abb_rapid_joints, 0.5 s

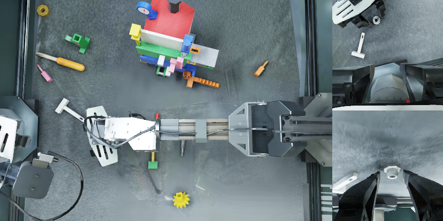R joints 1 60 -49 9 52 161, -26 217 16, -13 46 -88, -96 -26 0, 35. L joints -17 -32 34 1 88 -1, -43 294 220, 0 -1 -100, -96 28 0, 37. Camera 2 -2 719, 8 1 -100, -1 -100 -1
T_ROB_R: MoveAbsJ [0.6,59.8,-49.0,9.4,52.0,160.9], vmax, fine, tool0;
T_ROB_R: g_MoveTo 34.8;
T_ROB_L: MoveAbsJ [-17.0,-32.1,33.8,0.8,88.1,-0.5], vmax, fine, tool0;
T_ROB_L: g_MoveTo 37.5;

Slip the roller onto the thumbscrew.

T_ROB_R: MoveAbsJ [0.5,60.1,-49.1,9.6,52.1,160.3], vmax, fine, tool0;
T_ROB_R: g_MoveTo 34.3;
T_ROB_L: g_MoveTo 38.4;
